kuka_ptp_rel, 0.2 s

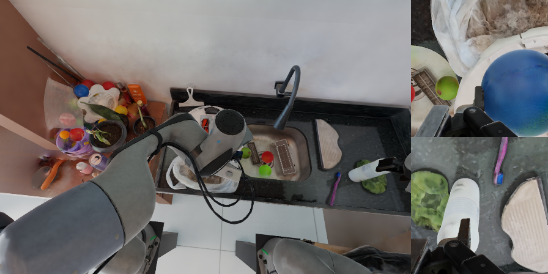R joints -13 -32 -31 -145 -15 127 -15, 311 -612 287, 16 -6 -98, 33 94 0, 75. L joints -16 -18 -29 -142 -5 132 -30, 333 -16 236, 12 0 -99, 20 98 2, 67. Camera 66 18 949, 44 5 -90, 10 -99 0

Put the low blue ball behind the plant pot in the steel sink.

R: GRIP(75.3)
L: PTP_REL {A1 -0.26, A2 -0.16, A3 0.26, A4 -0.09, A5 0.02, A6 -0.10, A7 0.02}
L: GRIP(55.1)
